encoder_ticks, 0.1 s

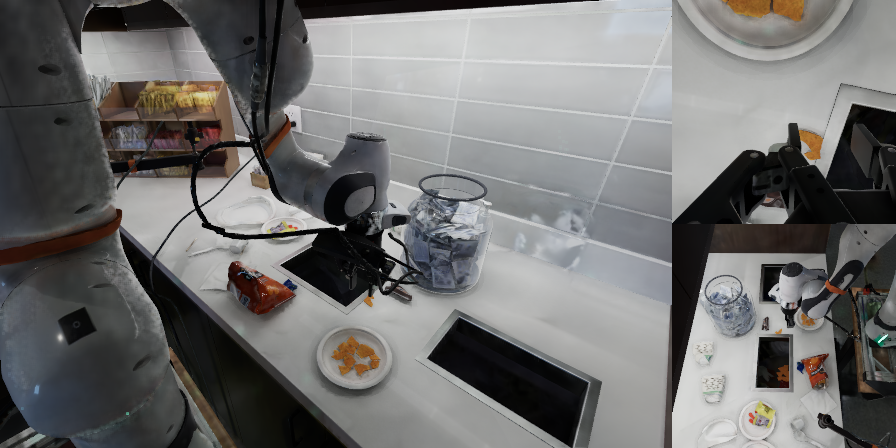R joints 0 4 3 -148 2 155 -14, 454 26 80, 3 2 -100, -25 97 1, 43. Camera 16 -346 574, 60 62 -50, 72 -70 -1
2044,2098,2087,367,2071,3810,1893,43

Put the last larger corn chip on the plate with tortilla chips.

2049,2170,2092,450,2040,3776,1829,44
